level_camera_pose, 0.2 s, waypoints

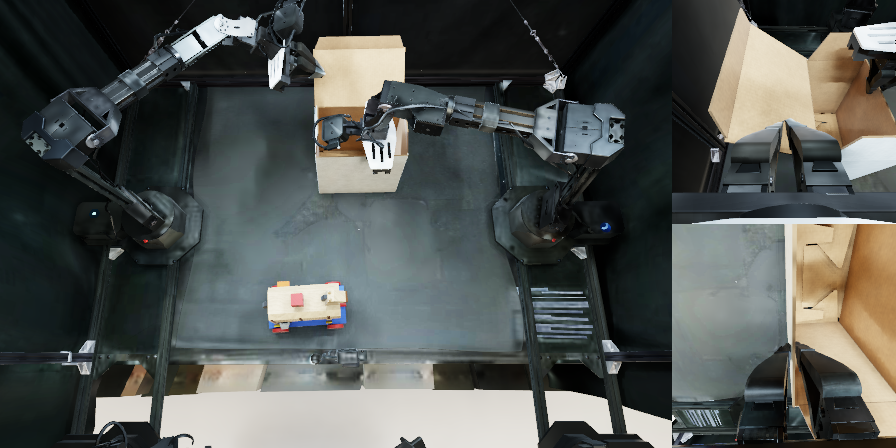R 87 828 411, -2 100 0, -2 0 100, 3. L -37 748 577, 84 54 1, 1 0 -100, 0. Camera 1022, 0 95 30, 100 0 0
R522707353498600500498500600003 L491687394584554501501500400000

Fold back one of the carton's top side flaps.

R522708352500600499497501600000 L491678381578563502500502400000
